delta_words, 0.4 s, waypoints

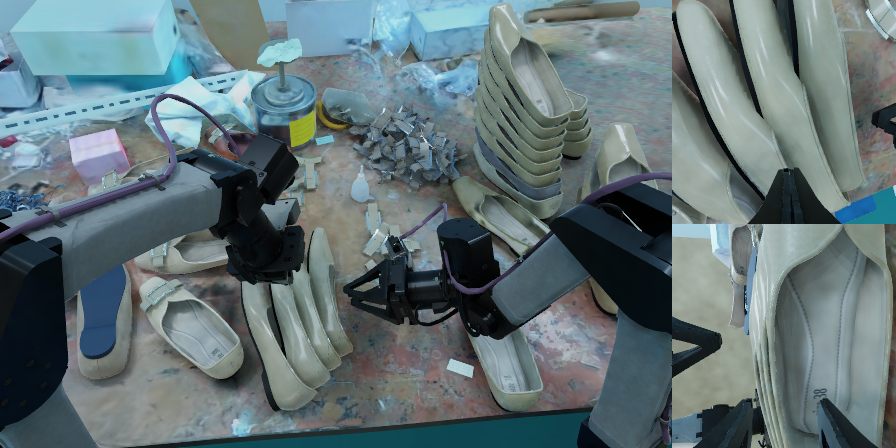R 31 640 390, -94 31 10, 32 95 2, 33. L -73 600 397, 27 96 11, 96 -26 -10, 0. Camera 728, 0 77 64, 100 0 0

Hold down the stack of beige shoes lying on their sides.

R left 41 down 3 away 18 tipaway 2 cw 2 tipleft 1 open 1 L right 11 down 39 away 11 tipaway 1
